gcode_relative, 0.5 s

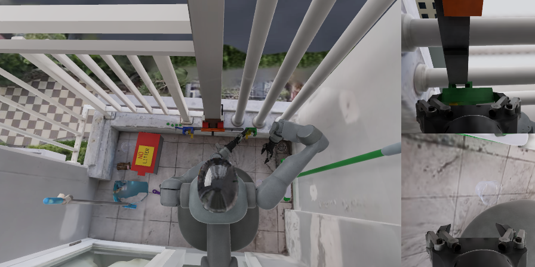R 266 -316 206, -53 25 -81, -85 -14 51, 84. L 435 -194 308, 70 -71 1, -1 1 100, 90. Camera -11 6 1834, 26 7 -96, 4 -100 -7

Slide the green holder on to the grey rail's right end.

T2 G91 G1 X-0.2 Y10.3 Z0.3 A-0.5 B-0.1 C0.0 S48.8
